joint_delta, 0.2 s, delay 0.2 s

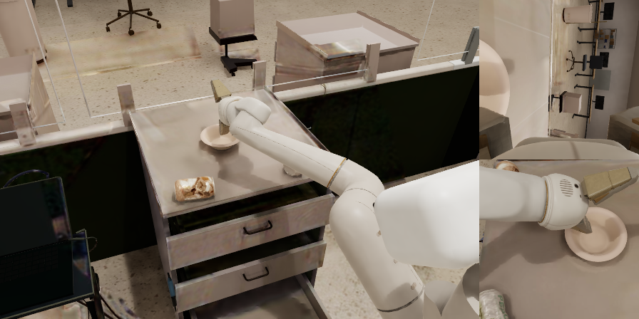R joints 24 46 20 30 -61 45 -43, 973 50 903, 95 9 -31, 31 3 95, 161. Camera -124 418 1554, 74 -30 -60, -38 -93 0

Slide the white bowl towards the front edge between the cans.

R499507500500496495505501
